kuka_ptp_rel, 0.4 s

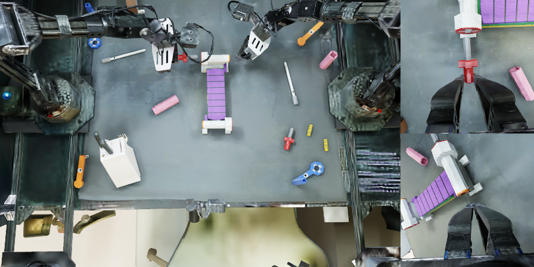R joints -35 6 36 57 37 -45, 129 -88 62, -21 58 -78, 77 -40 -50, 0. L joints 21 1 31 -9 39 27, 127 106 72, 1 -33 -94, -100 0 -1, 12. Camera -291 28 1039, 18 1 -98, -1 -100 -1

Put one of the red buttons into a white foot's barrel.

R: PTP_REL {A1 1.01, A2 0.66, A3 -1.05, A4 0.53, A5 -0.69, A6 0.84}
L: PTP_REL {A1 -0.07, A2 1.12, A3 -0.37, A4 -0.49, A5 0.03, A6 1.01}
L: GRIP(0.0)
